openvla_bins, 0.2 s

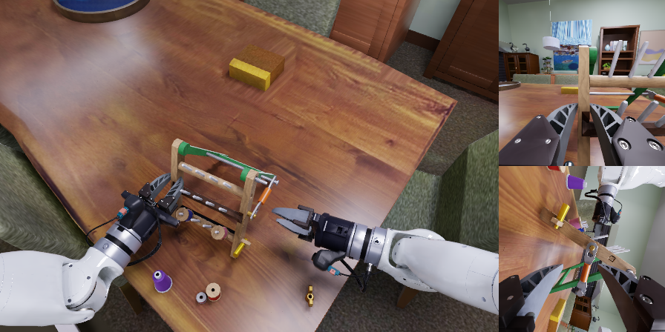R 65 111 759, -90 -23 36, -23 -45 -86, 55. L -169 30 790, 51 -71 49, 86 41 -30, 16. Camera 804, 0 -59 -81

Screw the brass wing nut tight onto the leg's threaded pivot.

132 137 126 137 133 101 174 128 128 128 128 128 128 0
